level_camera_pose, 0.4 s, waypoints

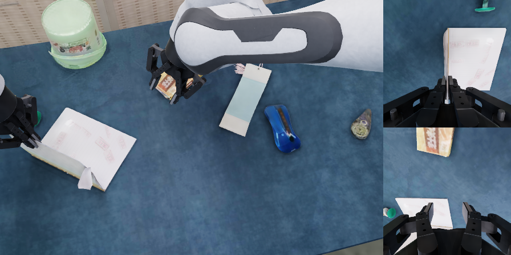R -59 719 464, -37 91 -17, 80 22 -55, 46. L -329 711 339, 21 97 -11, 44 1 90, 3. Camera 859, 0 89 46, 100 0 0
R485680366463591483580522445046 L418678335521597489544501590003

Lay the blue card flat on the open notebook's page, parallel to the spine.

R498682371471595487584519449085 L423677332521597488550500586000
